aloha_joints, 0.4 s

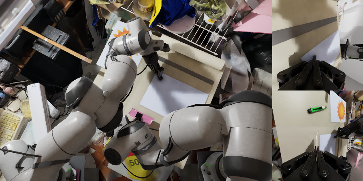R joints 49 14 25 -139 -56 126 56, 234 -9 88, 54 -29 -79, 69 -38 61, 3. L joints 124 -69 -144 -65 -73 93 47, 471 -132 15, -55 -40 -74, -59 -44 68, 0. Camera 3 14 1207, 32 -1 -95, -3 -100 0
[2.166, -1.198, -2.513, -1.142, -1.267, 1.615, 0.813, 0.00, 0.862, 0.245, 0.429, -2.430, -0.972, 2.194, 0.976, 0.03]

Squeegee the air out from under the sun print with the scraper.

[2.172, -1.226, -2.515, -1.116, -1.273, 1.635, 0.805, 0.00, 0.954, 0.338, 0.431, -2.369, -1.013, 2.066, 1.088, 0.00]
